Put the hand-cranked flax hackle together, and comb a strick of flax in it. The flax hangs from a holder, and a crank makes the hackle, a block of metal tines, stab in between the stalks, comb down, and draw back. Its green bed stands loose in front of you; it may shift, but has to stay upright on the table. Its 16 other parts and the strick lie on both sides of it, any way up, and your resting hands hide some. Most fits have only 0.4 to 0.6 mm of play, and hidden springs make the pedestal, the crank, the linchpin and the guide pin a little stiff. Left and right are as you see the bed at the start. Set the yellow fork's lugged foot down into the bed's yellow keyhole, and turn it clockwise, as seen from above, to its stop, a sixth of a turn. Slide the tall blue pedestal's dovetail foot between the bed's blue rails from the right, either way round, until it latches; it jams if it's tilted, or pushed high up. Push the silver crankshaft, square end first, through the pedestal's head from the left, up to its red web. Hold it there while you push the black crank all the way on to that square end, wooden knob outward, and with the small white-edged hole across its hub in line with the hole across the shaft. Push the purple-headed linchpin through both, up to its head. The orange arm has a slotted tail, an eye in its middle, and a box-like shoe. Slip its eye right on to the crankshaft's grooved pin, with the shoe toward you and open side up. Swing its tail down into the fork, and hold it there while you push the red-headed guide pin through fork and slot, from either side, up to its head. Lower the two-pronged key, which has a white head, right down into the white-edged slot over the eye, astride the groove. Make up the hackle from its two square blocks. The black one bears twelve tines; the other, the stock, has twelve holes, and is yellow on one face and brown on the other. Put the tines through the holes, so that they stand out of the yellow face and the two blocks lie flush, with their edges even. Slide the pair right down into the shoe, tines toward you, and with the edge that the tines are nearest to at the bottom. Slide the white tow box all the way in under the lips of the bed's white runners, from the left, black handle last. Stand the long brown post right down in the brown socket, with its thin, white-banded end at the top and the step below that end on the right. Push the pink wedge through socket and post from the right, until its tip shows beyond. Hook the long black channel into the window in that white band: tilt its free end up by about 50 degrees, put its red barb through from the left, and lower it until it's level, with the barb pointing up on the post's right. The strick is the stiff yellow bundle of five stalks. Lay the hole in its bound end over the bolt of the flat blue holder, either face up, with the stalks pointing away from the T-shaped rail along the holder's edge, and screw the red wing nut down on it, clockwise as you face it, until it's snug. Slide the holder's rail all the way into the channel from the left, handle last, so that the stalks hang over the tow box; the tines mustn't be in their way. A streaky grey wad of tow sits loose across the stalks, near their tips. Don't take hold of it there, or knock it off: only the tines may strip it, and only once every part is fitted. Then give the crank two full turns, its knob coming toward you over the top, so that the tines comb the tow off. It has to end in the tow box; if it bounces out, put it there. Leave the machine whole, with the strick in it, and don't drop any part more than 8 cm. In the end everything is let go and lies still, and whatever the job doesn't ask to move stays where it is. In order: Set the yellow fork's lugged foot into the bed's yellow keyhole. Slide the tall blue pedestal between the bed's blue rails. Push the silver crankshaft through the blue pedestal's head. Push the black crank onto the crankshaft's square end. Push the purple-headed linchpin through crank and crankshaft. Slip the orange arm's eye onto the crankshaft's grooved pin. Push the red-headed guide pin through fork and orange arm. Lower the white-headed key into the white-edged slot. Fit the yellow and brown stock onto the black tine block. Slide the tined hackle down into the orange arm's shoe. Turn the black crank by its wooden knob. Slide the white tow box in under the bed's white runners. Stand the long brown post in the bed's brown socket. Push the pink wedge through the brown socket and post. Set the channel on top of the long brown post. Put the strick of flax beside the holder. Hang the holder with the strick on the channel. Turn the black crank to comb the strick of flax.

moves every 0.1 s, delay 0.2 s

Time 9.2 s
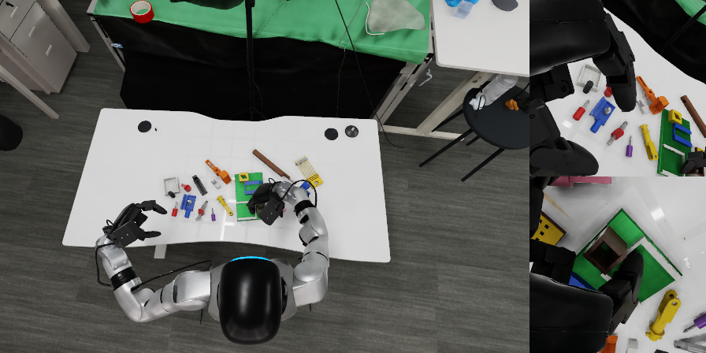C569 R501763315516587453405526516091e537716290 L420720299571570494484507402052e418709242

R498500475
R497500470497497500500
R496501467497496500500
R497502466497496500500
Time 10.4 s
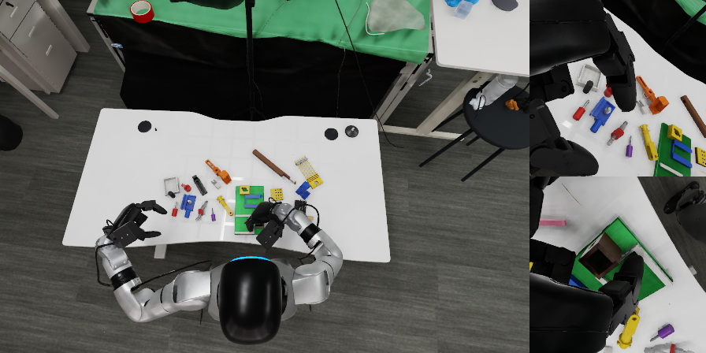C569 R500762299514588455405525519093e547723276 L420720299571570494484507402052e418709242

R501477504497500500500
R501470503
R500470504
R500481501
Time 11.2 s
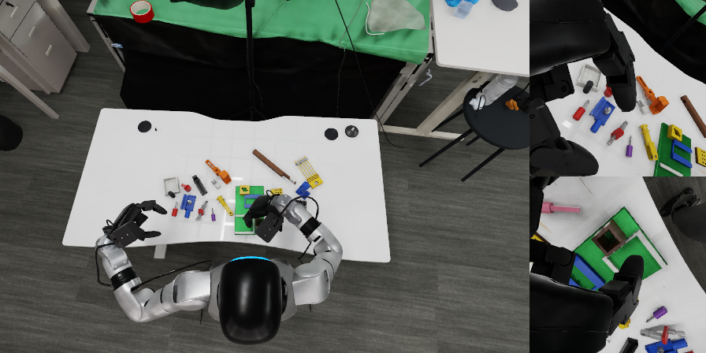C569 R499752301517587453405527515093e547721280 L420720299571570494484507402052e418709242

hold
hold
hold
hold
hold
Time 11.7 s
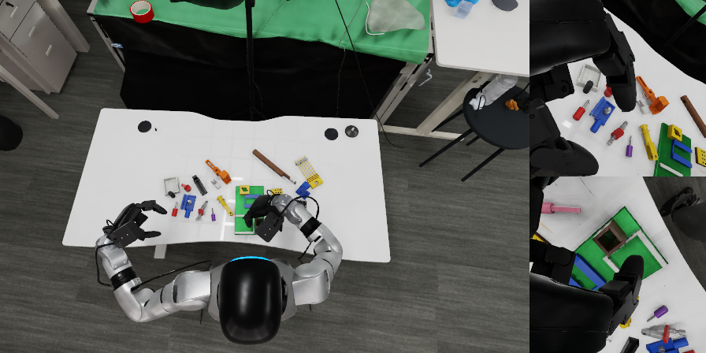C569 R499751301516587453405526516093e547721279 L420720299571570494484507402052e418709242

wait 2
R511493503500510504500 L512509505505504509500
R523486506500520508500 L525518510510509518500
R529480508501526512500 L535525512513512525493
R527476510502527514500 L537526513514513527493
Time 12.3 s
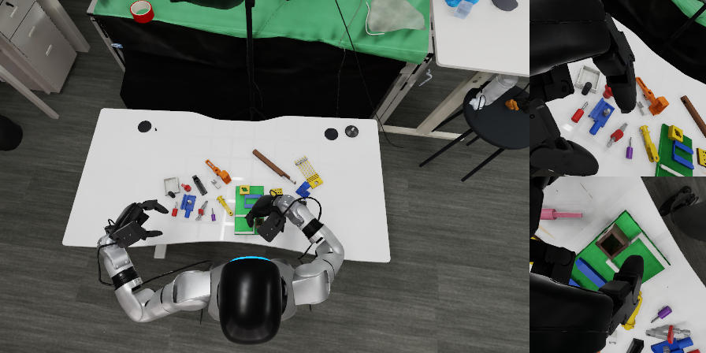C569 R504750301508586450407524526093e551720276 L423723301565576495480511403052e419711242

R527475511502528514500 L538526513515514528492
R528475512502528514500 L538526514515514528494
R529475512502528514500 L538527514515514528494
R530476512502528513500 L538527514515514528495
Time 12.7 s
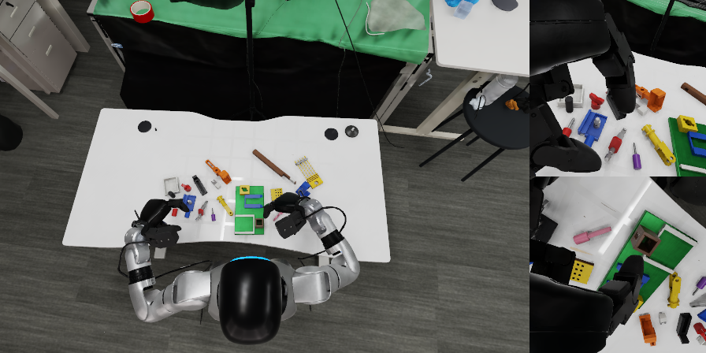C569 R514743303478585452418511556093e559718265 L436732305537593501460517410045e423716242

R531476512502529513500 L539528513515514528494
R532476512502529512500 L539528513515513528495
R533476512502529512500 L539527513515513528494
R533477511502528511500 L539527513515513528495
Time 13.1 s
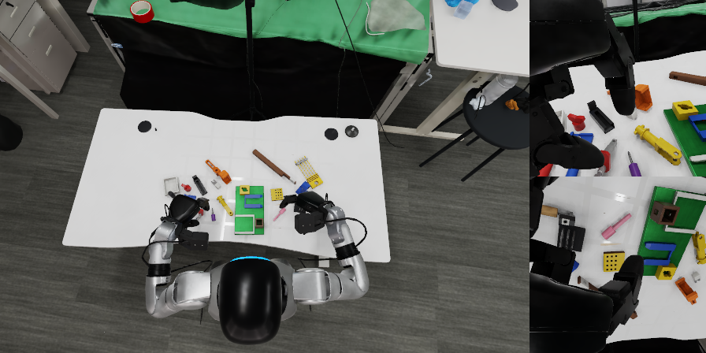C569 R525736306450579465442499581093e563717255 L450742310507599515440516421039e428721245

R530480510502525510500 L539527514515514528492
R526482509502522509500 L540527513515514528494
R517489506501514505500 L528532515512511523500
R509495503501507502500 L516537517509508517500
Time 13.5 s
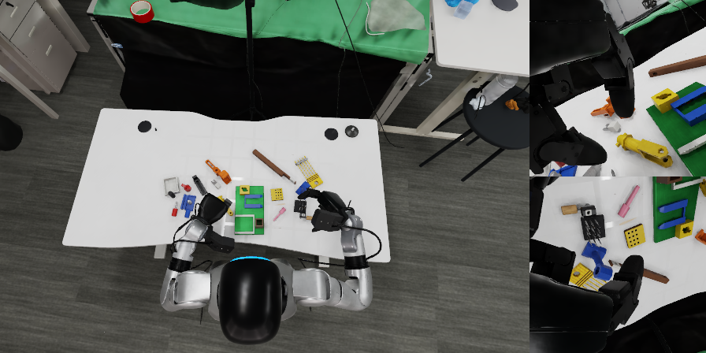C569 R535729309432571484469492595093e563716249 L463751315479592533425507434032e435726250

R504499501 L504534516505505509500
R502501500 L499529513502503504500
R502501499 L500516507e496497511
R502501499 L504507503e496497508
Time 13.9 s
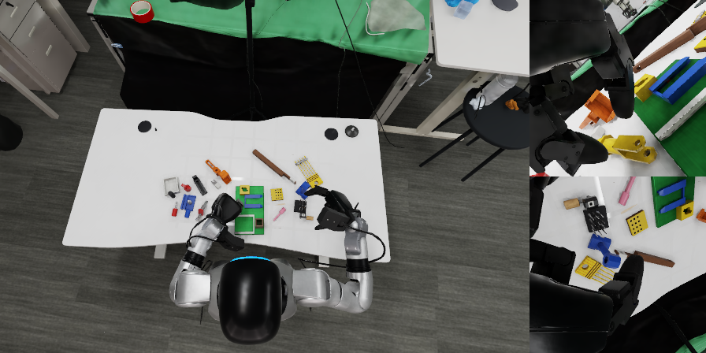C569 R537728310430570488475491596093e563716247 L464763321468586541421499439032e438728254

L507500501
L508498501
L507497501
L507498501
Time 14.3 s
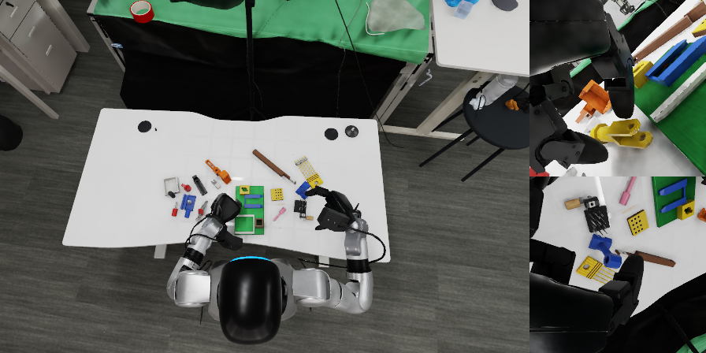C569 R537728310430570489475491597093e563716247 L464765321468586540421498439032e437728256

L505498501
L504498501
L502498501
L502499501
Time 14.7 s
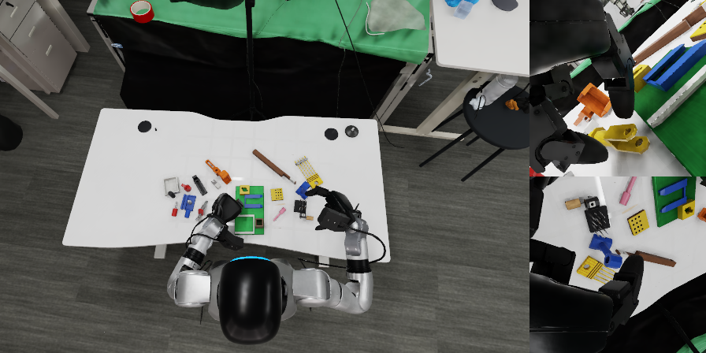C569 R537728310430570489475491597093e563716247 L465765321469586541420499440032e437728256

hold
hold
hold
hold
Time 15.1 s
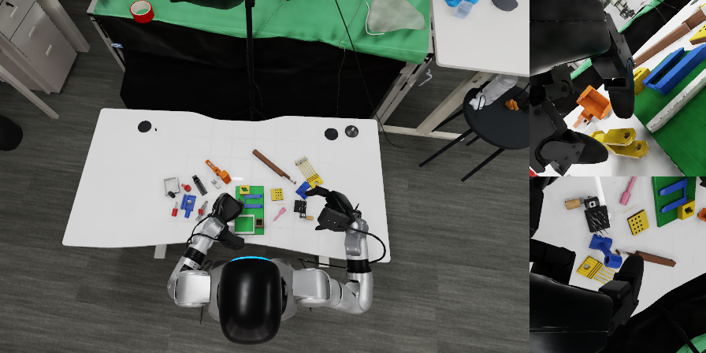C569 R537728310430570489475491597093e563716247 L465765321469586542420500440032e438728257

L496506504
L493513507
L492516508
L492515506
L494509503500499501470
L496506500499499501471e496497504
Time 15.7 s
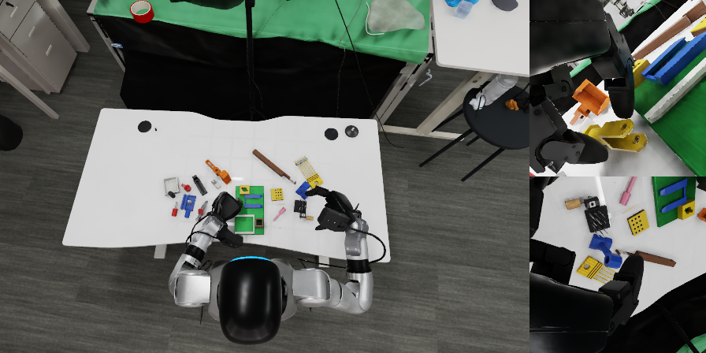C569 R537728310430570489475491597093e563716247 L464768324470585542420501440031e438728259

L498503499500500501482e495497503
L500502499499500500488
L500502499499499499488
L499502498499499500488
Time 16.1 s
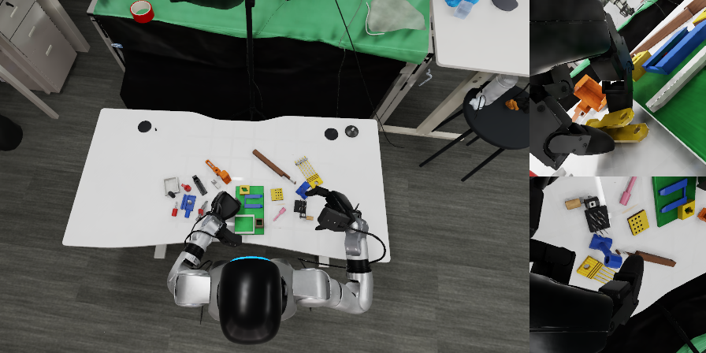C569 R537728310430570489475491597093e563716247 L463769325468585543420500440015e437727260

L499493499
L499483499
L500476499
L501473501
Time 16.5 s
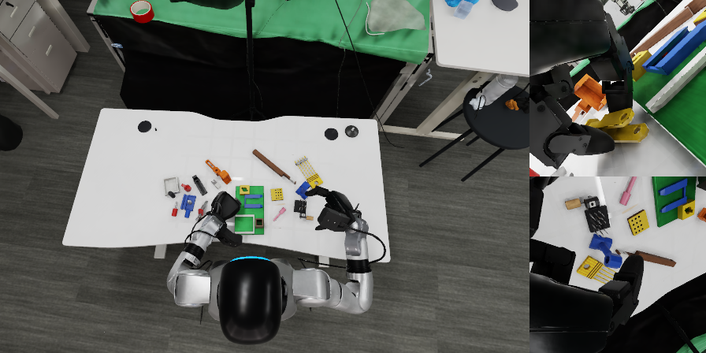C569 R537728310430570489475491597093e563716247 L463768324467585541420498440015e436727260

L501482501
L501491501
L500497501
L500498501
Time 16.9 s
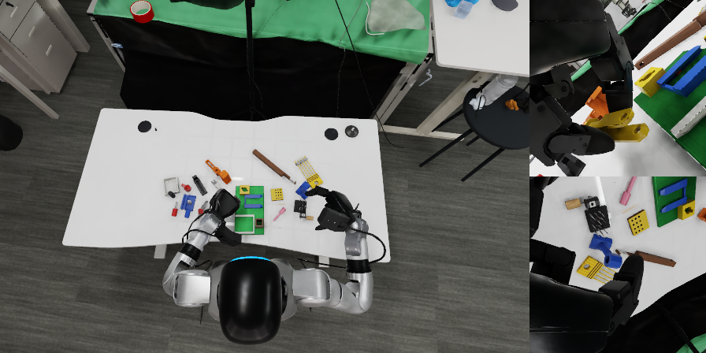C569 R537728310430570489475491597093e563716247 L463762324468585541420499440015e434726259

L500498501
L500498501
L500498501
hold
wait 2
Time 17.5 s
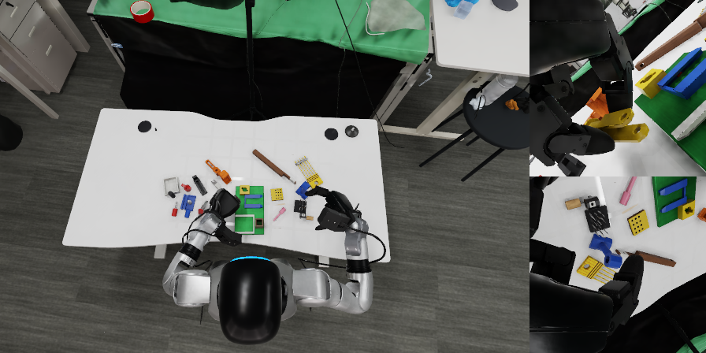C569 R537728310430570489475491597093e563716247 L463761324468585542420499440015e435726259

hold
L500496503497495490490
L500492505494490481490
L501490507492486474490
L501490508491486473490
L500490508491485473490
L500490508491485473490
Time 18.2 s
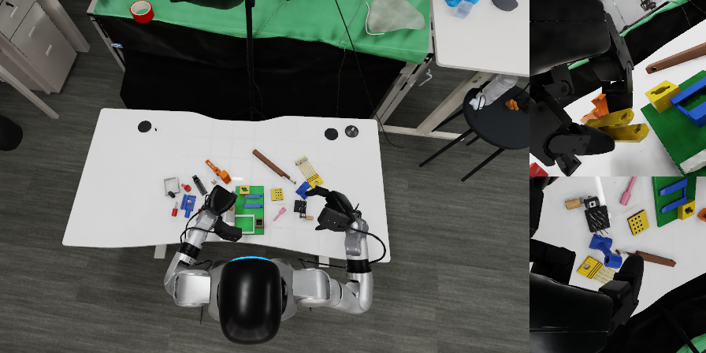C569 R537728310430570489475491597093e563716247 L463758327486594532432514428015e436726260

L500490508491485472490
L499490509491485473490
L500492509491485473490
L500494509491485473490
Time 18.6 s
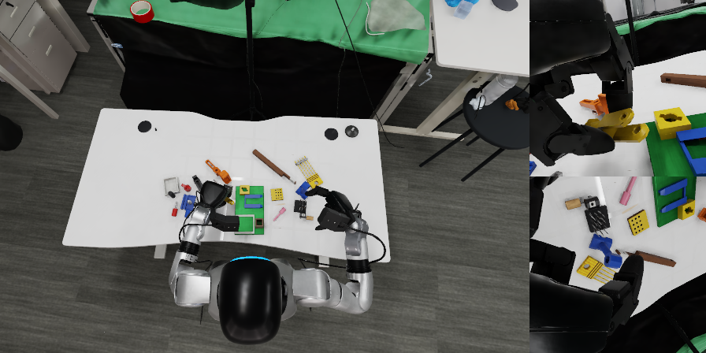C569 R537728310430570489475491597093e563716247 L463754329513597521453525415015e438728261

L500497509492485473490
L500499509492485473490
L500503508492486473490
L501505508491486473490
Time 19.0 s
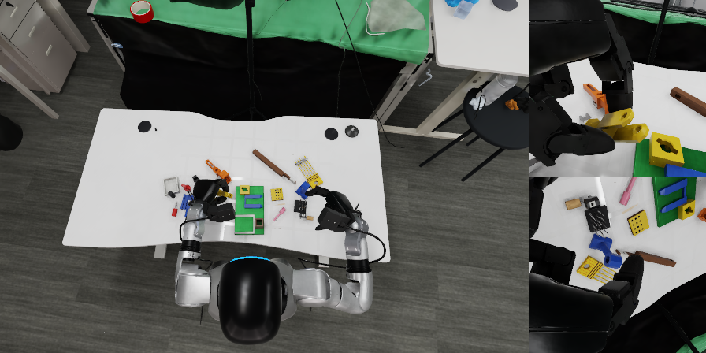C569 R537728310430570489475491597093e563716247 L463753333540590517479528406015e442729262

L501506509491486473490
L502505509492485473490
L501506508492485473490
L502506508492486473490
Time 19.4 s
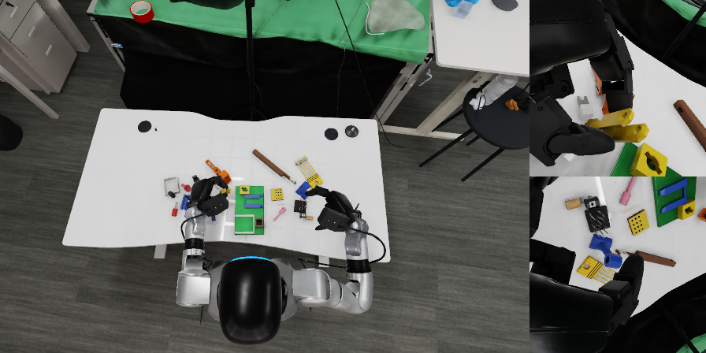C569 R537728310430570489475491597093e563716247 L462754336564574519505520402015e446730264

L502505508493487475490
L503505507493489478490
L503503504496494487490
L503502502498498494490
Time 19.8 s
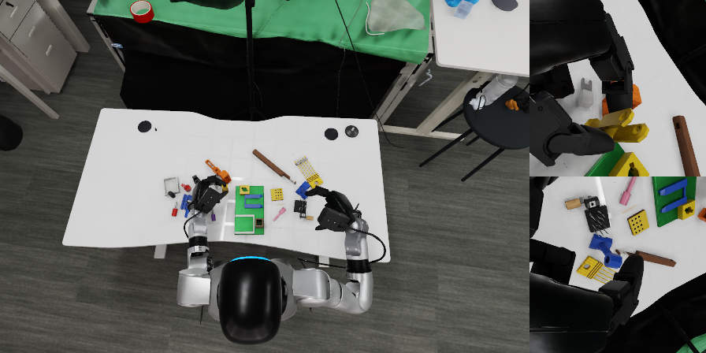C569 R537728310430570489475491597093e563716247 L462756338580553526527507404015e450730266

L504500501
L505499501
L506499501
L506499501
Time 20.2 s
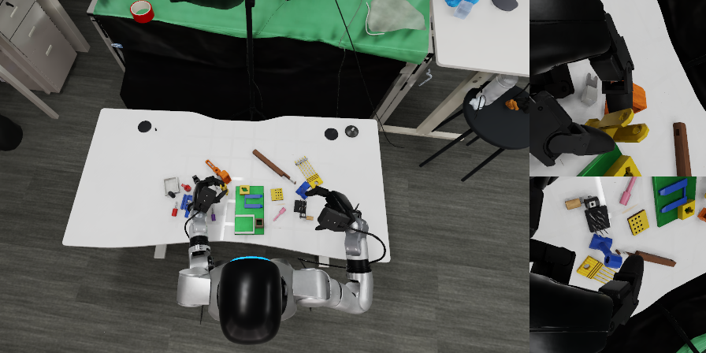C569 R537728310430570489475491597093e563716247 L461757338582550528531503405015e451730266

L506499501
L504500500
L502500500
hold
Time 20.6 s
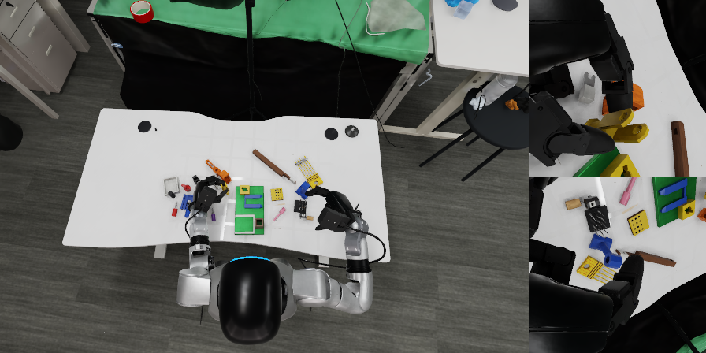C569 R537728310430570489475491597093e563716247 L462757339582549528530503405015e451730267

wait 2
L500503500
L500506501499500501490
L500506500
L499507500
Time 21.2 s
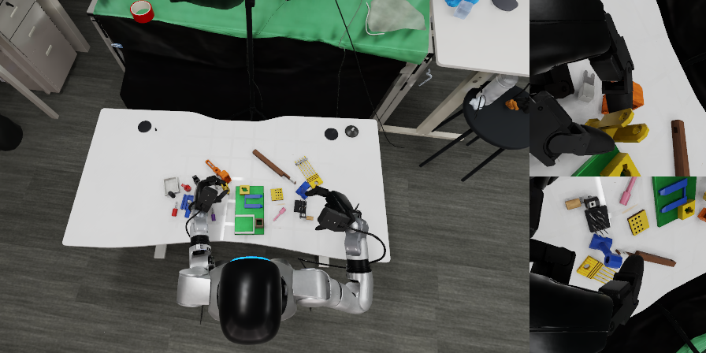C569 R537728310430570489475491597093e563716247 L463758339583549527530503405015e451730267

L499507500
L499506500
L499504500
L499502500
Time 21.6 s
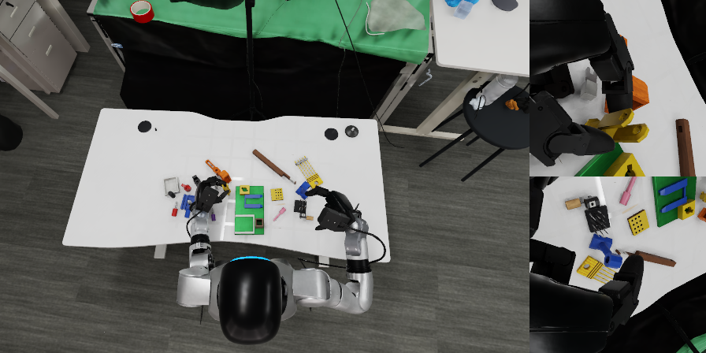C569 R537728310430570489475491597093e563716247 L463760339582550527530502405015e451729268

L498502499
L498501499
L498501499
L498501499
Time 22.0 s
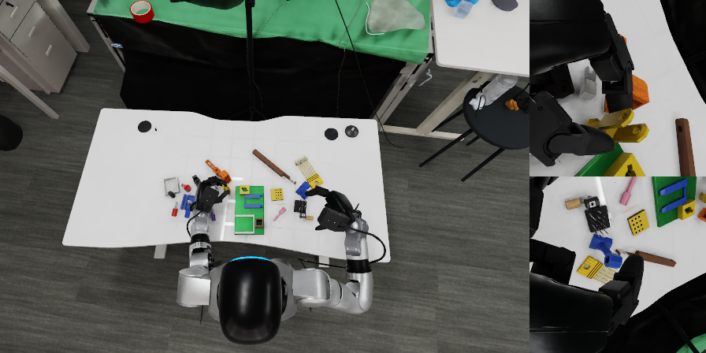C569 R537728310430570489475491597093e563716247 L463760339582550527529503404015e451729268

L499501499
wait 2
L500501499500500500529
L500501499500500500529
L500501500500500500523
L500500501500500500516
L501499501500500500511
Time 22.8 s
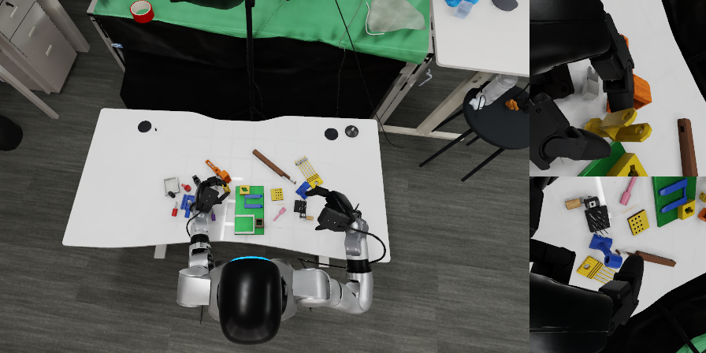C569 R537728310430570489475491597093e563716247 L463760339582550527530503404028e450729268

L501498501501500500508
L501498501501500500507
L501499501500500500506
L501499501500500500505
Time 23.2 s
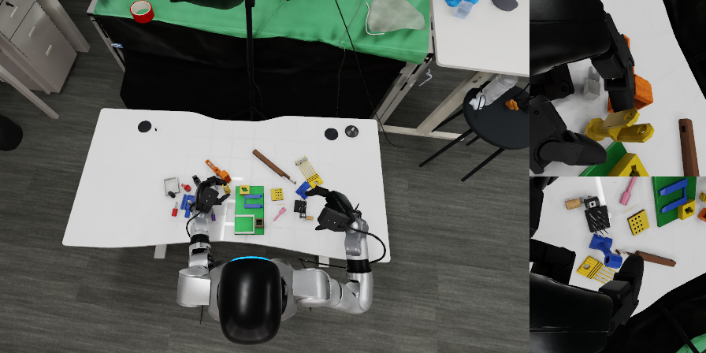C569 R537728310430570489475491597093e563716247 L462760339582550527530502405034e450729268

L497493499500500500505
L493488498500500500505
L492486497500500500505
L491488496500500500505
L492493497500499500505
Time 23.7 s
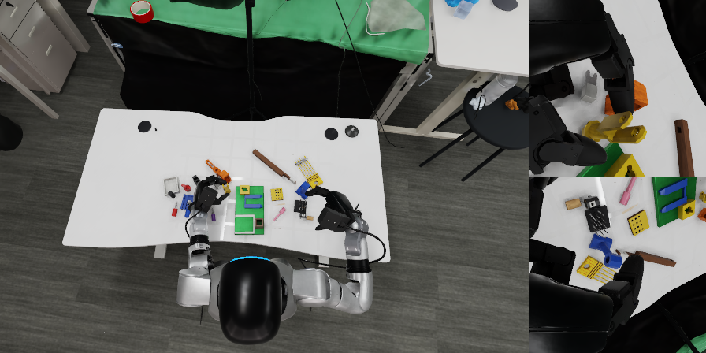C569 R537728310430570489475491597093e563716247 L462757338582550526529503404034e450730267

L495496499500499500505
L497499499499499499505
L498501499499500499505
L498501499499500500505
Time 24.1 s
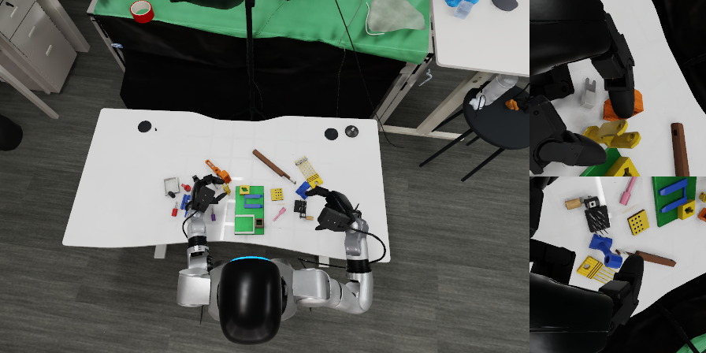C569 R537728310430570489475491597093e563716247 L460755338582551527529504404034e450730266

L498501499499500500505
L499500499500499500505
L499500499500499500505
L499500500500500500505
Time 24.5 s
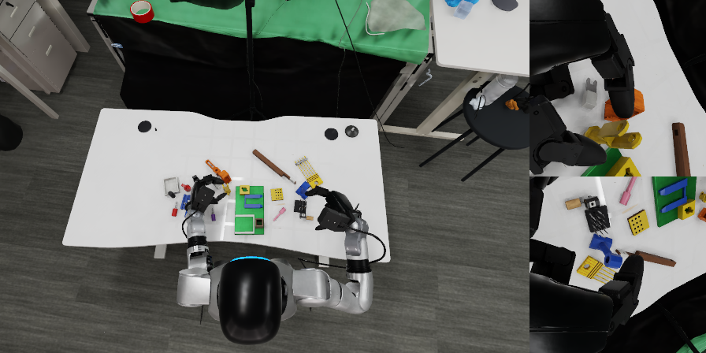C569 R537728310430570489475491597093e563716247 L460755338582551526529503404034e450730266

L500500500500500499505
L500501500500500499505
L500500501500500500505
L501500500500500500505
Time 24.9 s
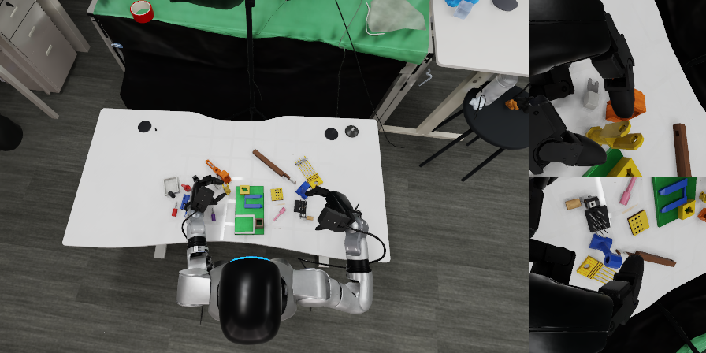C569 R537728310430570489475491597093e563716247 L459755338582551527530503405034e450730265

L501499501500500500505
L501499500500500500505
L500500500500500500505
L500500500500500500505
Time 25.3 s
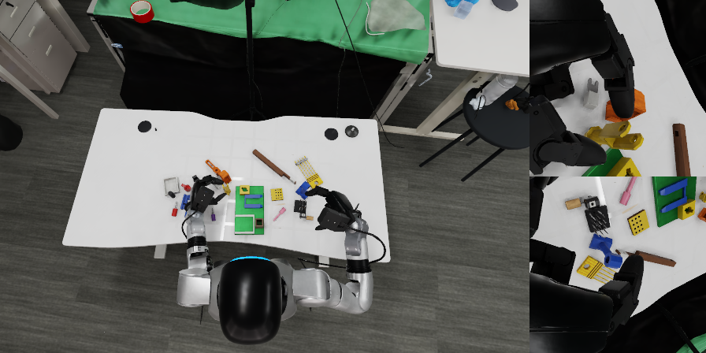C569 R537728310430570489475491597093e563716247 L460755338582550527530502405035e450730265

hold
hold
L488491496501502503496
L475481491503504506500
L480478492507510513500
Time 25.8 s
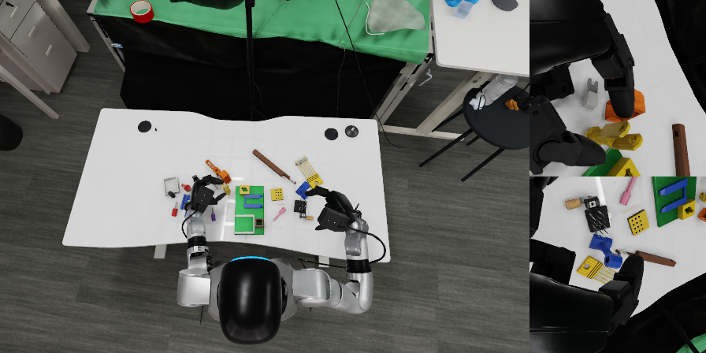C569 R537728310430570489475491597093e563716247 L459755337582551526529503404035e448730265

L494481495511515519500
L505485496513518523500
L508487496513520525500
L508488496513519525500
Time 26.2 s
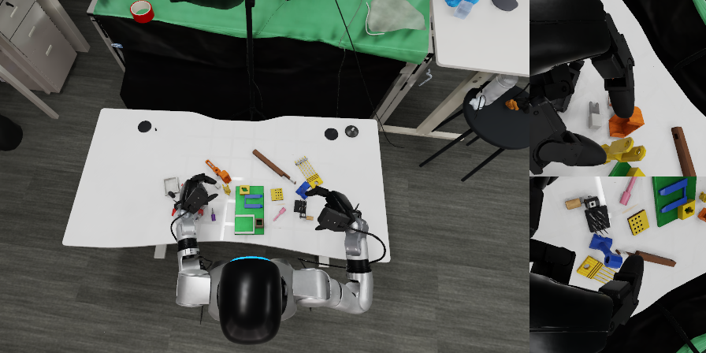C569 R537728310430570489475491597093e563716247 L454748335574564520512517402035e443729263

L508488497513519525500
L508487498513519525500
L507487498514519525500
L507489498513519525500
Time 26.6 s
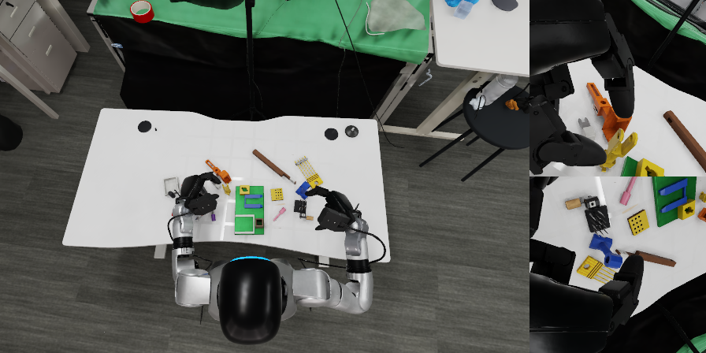C569 R537728310430570489475491597093e563716247 L457744334555582516481531407035e438727264

L507490498514519525500
L506492498514518525500
L506495498514518524500
L506497499514518524500
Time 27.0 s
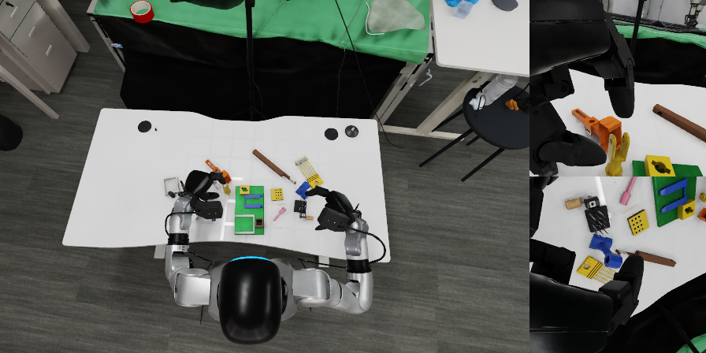C569 R537728310430570489475491597093e563716247 L460741333532593518449533421035e434724267

L506497499513518524500
L505498499513518524500
L505498499514518524500
L505498499514518524500
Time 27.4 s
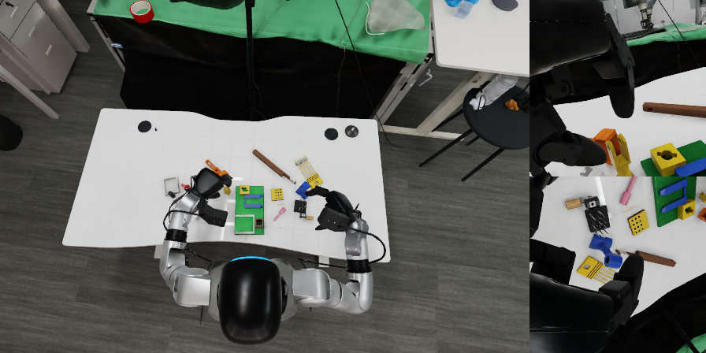C569 R537728310430570489475491597093e563716247 L463740332509596528423525441035e431721269

L505498500514518524500
L502508506512515521500
L498518512510512518500
L494525516506505510500
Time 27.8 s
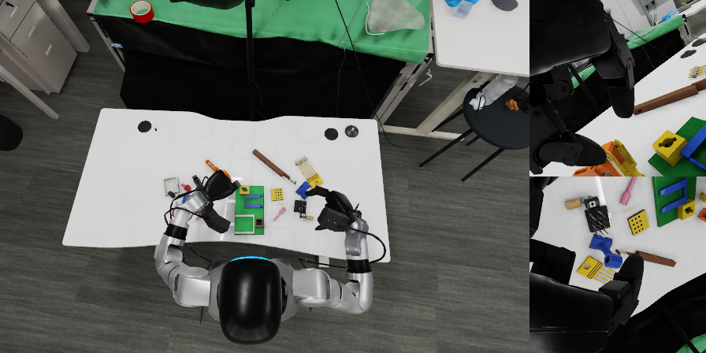C569 R537728310430570489475491597093e563716247 L467741331491590543407507465035e430718272

L492526516502501504500
L492516512
L493506508
L495499505501497499500
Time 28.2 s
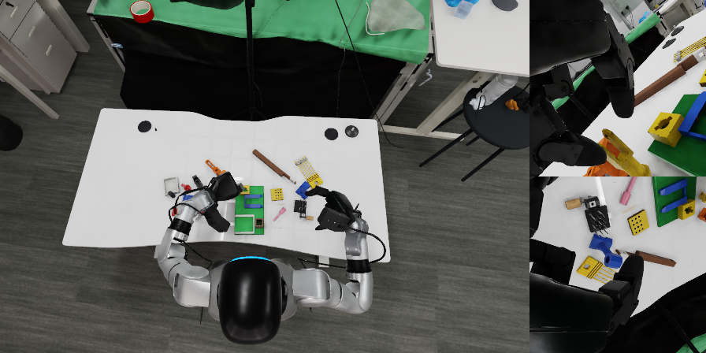C569 R537728310430570489475491597093e563716247 L466750335485587547404499472035e431717276

L496496505502497499500
L496496505501497499500
L496496505501498499500
L497497504
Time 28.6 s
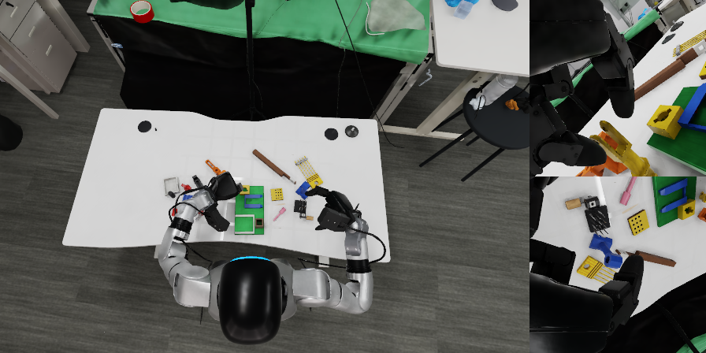C569 R537728310430570489475491597093e563716247 L465751335485587547404499471035e432717276

L498497502
L499498501
hold
hold
